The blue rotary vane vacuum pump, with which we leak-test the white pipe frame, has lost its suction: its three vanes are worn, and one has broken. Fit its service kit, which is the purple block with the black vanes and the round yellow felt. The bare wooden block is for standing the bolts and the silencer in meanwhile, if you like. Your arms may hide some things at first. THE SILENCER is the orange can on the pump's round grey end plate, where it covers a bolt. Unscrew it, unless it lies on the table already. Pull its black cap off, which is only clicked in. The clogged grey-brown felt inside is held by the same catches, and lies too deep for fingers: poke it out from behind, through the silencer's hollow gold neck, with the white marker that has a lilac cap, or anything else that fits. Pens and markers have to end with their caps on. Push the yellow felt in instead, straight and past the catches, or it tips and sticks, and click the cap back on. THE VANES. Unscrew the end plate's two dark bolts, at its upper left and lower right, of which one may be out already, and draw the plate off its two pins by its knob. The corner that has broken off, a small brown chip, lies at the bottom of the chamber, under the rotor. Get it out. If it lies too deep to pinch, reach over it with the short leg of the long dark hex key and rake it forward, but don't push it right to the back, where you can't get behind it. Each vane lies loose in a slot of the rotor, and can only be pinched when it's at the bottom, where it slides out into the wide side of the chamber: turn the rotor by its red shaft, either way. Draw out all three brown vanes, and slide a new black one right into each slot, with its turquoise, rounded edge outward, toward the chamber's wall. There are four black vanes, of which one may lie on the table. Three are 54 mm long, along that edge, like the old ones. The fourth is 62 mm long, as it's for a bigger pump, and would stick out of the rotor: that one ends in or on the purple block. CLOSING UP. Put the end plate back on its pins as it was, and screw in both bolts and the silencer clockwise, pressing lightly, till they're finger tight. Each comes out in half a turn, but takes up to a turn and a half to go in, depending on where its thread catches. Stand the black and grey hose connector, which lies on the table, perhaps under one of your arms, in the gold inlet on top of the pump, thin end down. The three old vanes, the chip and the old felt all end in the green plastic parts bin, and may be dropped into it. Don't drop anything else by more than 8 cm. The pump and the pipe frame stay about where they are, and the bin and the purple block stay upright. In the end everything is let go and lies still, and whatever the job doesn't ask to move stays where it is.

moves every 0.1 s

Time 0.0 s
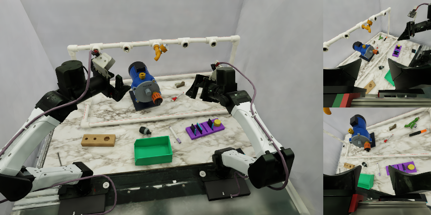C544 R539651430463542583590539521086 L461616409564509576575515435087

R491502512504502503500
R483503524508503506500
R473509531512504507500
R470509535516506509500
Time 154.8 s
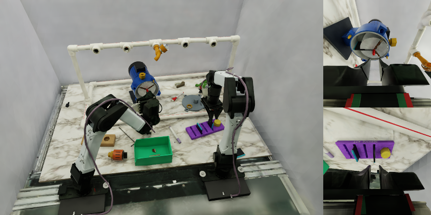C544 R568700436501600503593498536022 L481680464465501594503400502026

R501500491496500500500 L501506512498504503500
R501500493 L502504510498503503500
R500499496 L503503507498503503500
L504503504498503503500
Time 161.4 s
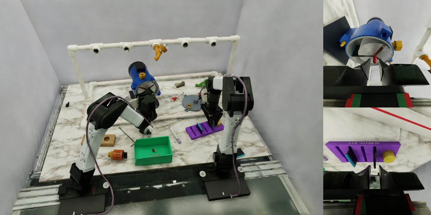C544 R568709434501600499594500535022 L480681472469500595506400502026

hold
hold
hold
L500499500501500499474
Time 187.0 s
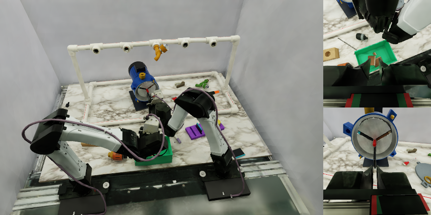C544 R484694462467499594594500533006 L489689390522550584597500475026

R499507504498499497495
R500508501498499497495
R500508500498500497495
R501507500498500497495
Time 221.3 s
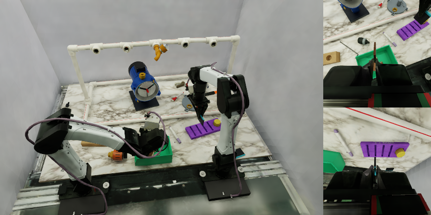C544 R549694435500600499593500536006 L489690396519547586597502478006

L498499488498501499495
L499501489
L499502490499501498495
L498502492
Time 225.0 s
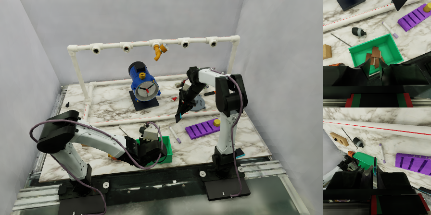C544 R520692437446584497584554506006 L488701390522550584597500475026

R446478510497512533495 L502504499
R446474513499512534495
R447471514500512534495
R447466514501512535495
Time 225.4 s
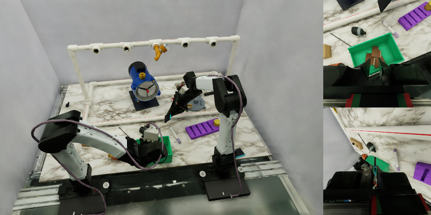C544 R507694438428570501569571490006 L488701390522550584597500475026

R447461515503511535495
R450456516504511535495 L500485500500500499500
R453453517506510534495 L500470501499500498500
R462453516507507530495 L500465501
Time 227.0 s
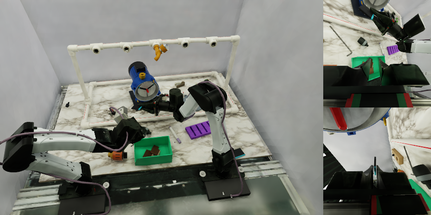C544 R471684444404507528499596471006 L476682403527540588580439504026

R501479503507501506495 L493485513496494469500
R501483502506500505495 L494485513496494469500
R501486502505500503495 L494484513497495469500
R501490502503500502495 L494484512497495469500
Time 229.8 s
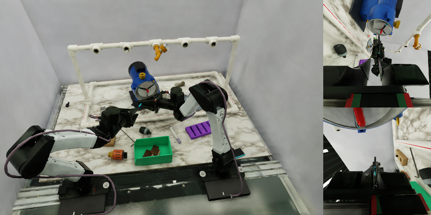C544 R471679445404502529494597476006 L467676427527527592505404527026

L503493500
L501498499
hold
hold
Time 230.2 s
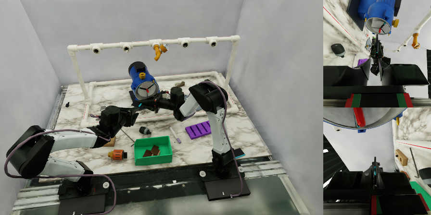C544 R471679445404502529494597476006 L468675427529526592505403525026

hold
L502499507501500500500
L503499513501501499500
L505499518
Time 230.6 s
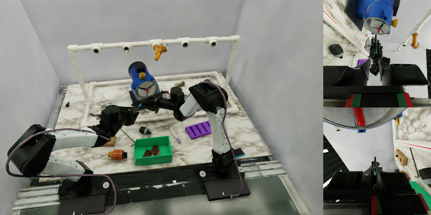C544 R471679445404502529494597476006 L468674429529525592505403524026

L503502514
L504502511
L504502509
L504503511
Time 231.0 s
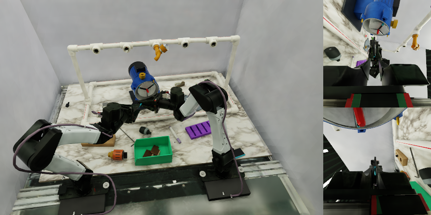C544 R471679445404502529494597476006 L469674432530524592504403524026

L503505511
L503505510
L503505510
L502504508501500500500
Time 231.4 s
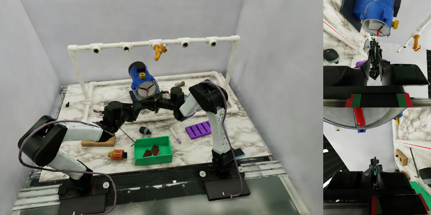C544 R471679445404502529494597476006 L470675435530524592504403524026

L501503506
L500503504
L500503502
L499504502
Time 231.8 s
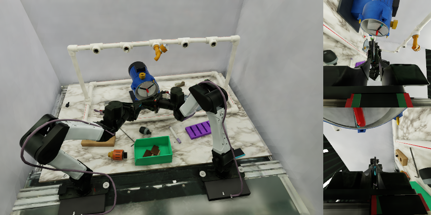C544 R471679445404502529494597476006 L471674436530522593504403522026

L499506502
L499506502
L500504501
L500502500
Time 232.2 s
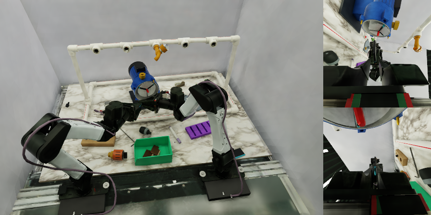C544 R471679445404502529494597476006 L471676437530524592504403523026

hold
hold
L500500499500500500474
L500500499500500500474
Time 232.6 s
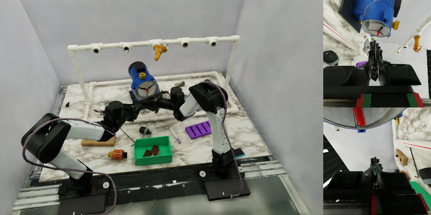C544 R471679445404502529494597476006 L471676437530524592504403523016

L500500500500500500484
L500500500500500499495
L500500500500500499495
L500500500500500499495
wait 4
R500501500500500500522
R500501500500500500522
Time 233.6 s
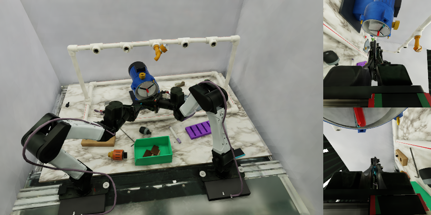C544 R471679445404502529494597476016 L471676437530523592504403523005

R500501500500500500519
hold
L499502499
L499502499
L499502499
L499502499
L499502499
L499502499
L499502499
L499502499
L499502499
L499502499
L499502499
L499502499
L499502499
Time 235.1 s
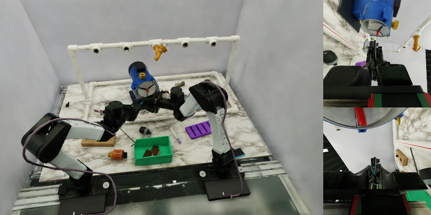C544 R471679445404501529494597477026 L471675437531523592503403523006

hold
hold
hold
hold
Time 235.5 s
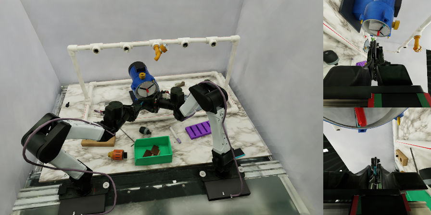C544 R471679445404501529494597477026 L471676436530524592504403524006

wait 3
R514497496
R528494492
R529493490
R535489486501499498540 L500499498
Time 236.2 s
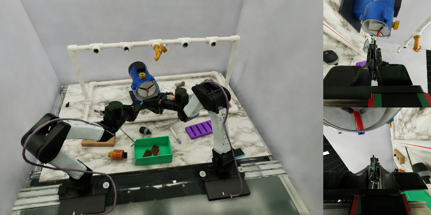C544 R478681445405504531495596474032 L471676436530523592504403523006

R536482483504498498540 L499499496
R542485479504497496540 L499499494
R546498482505497488520 L500500494500500504495
R544510483505496482514 L503502494500499507495
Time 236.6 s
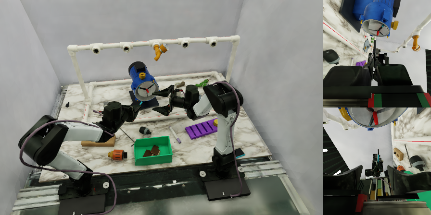C544 R491675444405505532498598480081 L470675435530523592504403523006

R533516484504496482505 L502503496500498507495
R533524481502495479500 L505506499500497512495
R535531479501494477500 L507506502501496516495
R532529480499495479500 L507504504502496515495
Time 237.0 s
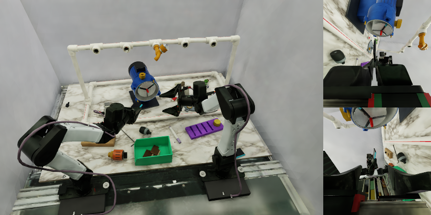C544 R502679442408520532516598485084 L470678433526527593514404524006

R536524480501494479500 L510502507503496517495
R537520479502493479500 L510503510503495519495
R533516479502493481500 L510502510503495518495
R536516476502492481500 L510503510503494519495
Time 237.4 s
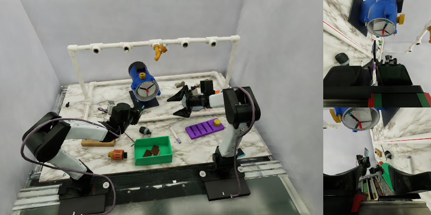C544 R513684441413536532535593489084 L473680434520529594529407523006

R537517472501491479500 L509503510503494521495
R534515475501492481500 L508503509503494519495
R537514473501492480500 L509503509503494520495
R538514470501492479500 L508504509503494521495
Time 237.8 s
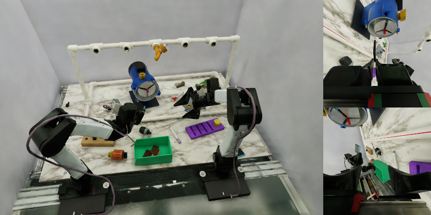C544 R524688438419550529551586493084 L475682435512530595544413522006

R535512472500492481500 L508504509503494519495
R537511470500492480500 L508504508503494520495
R539511469500491479500 L508505508503493521495
R535509469499492481500 L508503507503494519495
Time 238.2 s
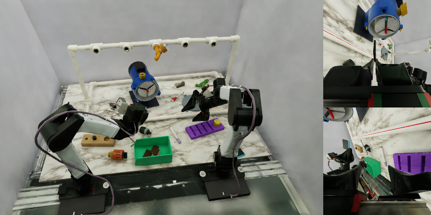C544 R536691434428564527566575497084 L478685437504529596558421521006

R538508468499491480500 L509504507503494520495
R539507466498490479500 L507505507503494521495
R536506468498490481500 L507504507503494519495
R537505465497490480500 L508505506503494520495
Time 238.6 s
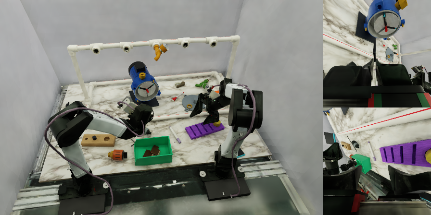C544 R547694430440576525578562502084 L480687438497527596570432521006

R538505463497489480500 L508504506503493521495
R535503464497490481500 L508502506503494519495
R537502464496490481500 L509503506503494520495
R538501462495489481500 L507504505503493521495
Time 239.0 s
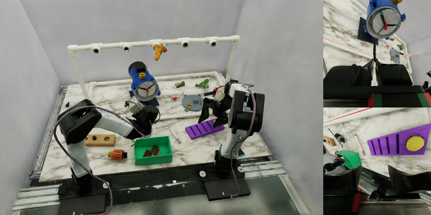C544 R558696424453585521588547507084 L482689439489524597580444522006

R535500464495489482500 L508504505503493520495
R536499461494489482500 L509504504504494520495
R536498459493488481500 L509503504504494520495
R534498460493489483500 L509501505504494518495
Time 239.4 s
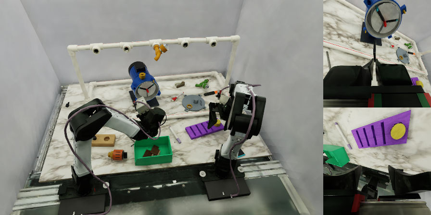C544 R570697417467593518594531513084 L484692440482520596589460524006

R535498458492488483500 L510500505505493518495
R536498456491487483500 L510500505505493519495
R533498455490487484500 L510501504505494518495
R533497453489487484500 L511502504504494519495
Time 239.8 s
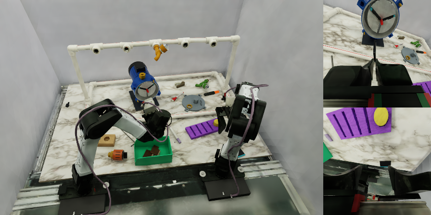C544 R582696411483597515597514520084 L486694442477513596594476526006

R532497450488487484500 L511501503504494518495
R530498450487487485500 L511499504504494517495
R523509454486488489500 L506499513504494515495
R515517460487489492500 L502499521504495513495
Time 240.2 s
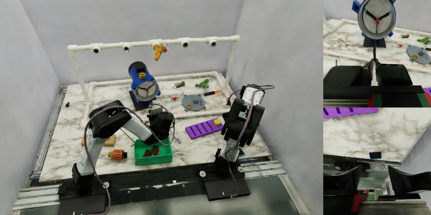C544 R593696403497600509596500527084 L488696444473506596596492528006

R509523465488491495500 L499498527503495510495
R504517474491493497500 L498497521503496506495
R502514483494495498500 L498496519502497503495
R499514487495496499500 L501497515
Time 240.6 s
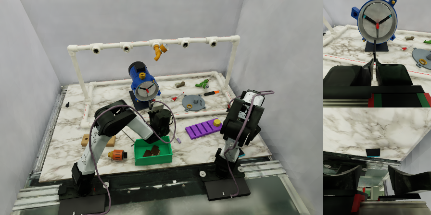C544 R595701399501600504595498532084 L486695449468502595595498532006

R496517486495498500500 L504500516
R494517485494498501500 L503502516
R494515485494499502500 L504504515
R494514486494499502500 L505505513
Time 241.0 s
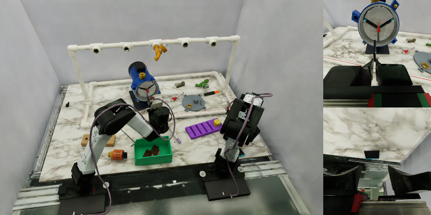C544 R596704399502600505595496532084 L484694453467502594594498533006

R493515485494499502500 L506504512
R493515484494499502500 L506505513
R492513484494499502500 L506504511
R493510485493499503500 L508504509
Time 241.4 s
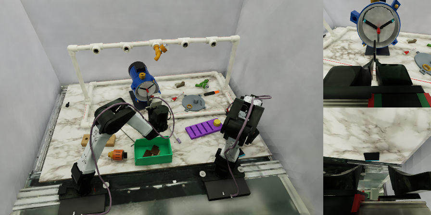C544 R596707399503600505595496532084 L483694455467502594594498533006

R493507484493499503500 L509504506
R492506484493499503500 L509504505
R492505484493499503500 L509504505
R492504484494498502500 L509505505
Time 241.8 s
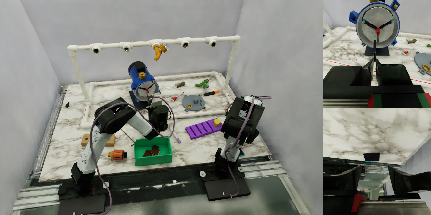C544 R596708399502600505595496532084 L484695456467502594594498533006

R492504485494499502500 L507504504
R493502487495499502500 L504503502
R496500492497499501500 L502500500
R497499496 L502499500
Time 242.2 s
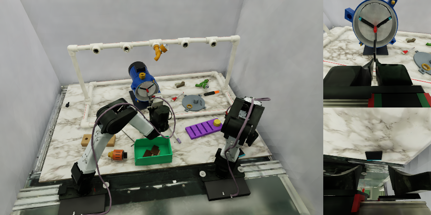C544 R595709396501600501594499533084 L485696456468502595595498532006

R498499498
hold
hold
hold
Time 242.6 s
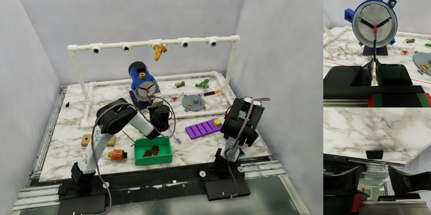C544 R594709396501600500594499533084 L485696457468502595595497532006

hold
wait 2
R500505500 L498500505502500500495
R500508500 L497501509503500501495
R500510500 L496501512503500501495
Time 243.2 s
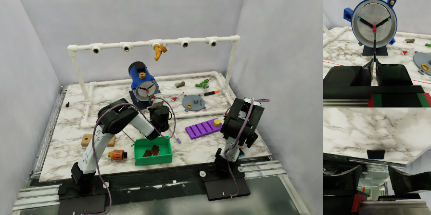C544 R594709394500600499594500533084 L486696457468501595595497532006

R501508502 L496499512503500501495
R503508505 L496496512
R504509505 L498494511
R503511505 L498496511
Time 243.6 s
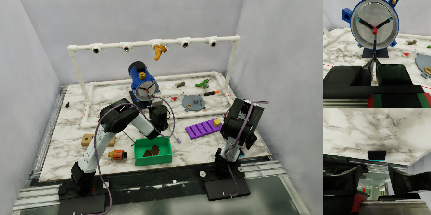C544 R593712394500600499594501533084 L484697460468498595595497532006

R503512504 L497498511
R503510505 L497499509
R503507505 L498499506
R504504506 L500499503
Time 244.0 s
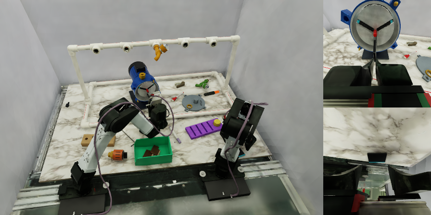C544 R593714393500600499594500533084 L483696463467498595595497533006

R503503505 L501499502
R503503504 L501500502
R503503504 L501499502
R502503504
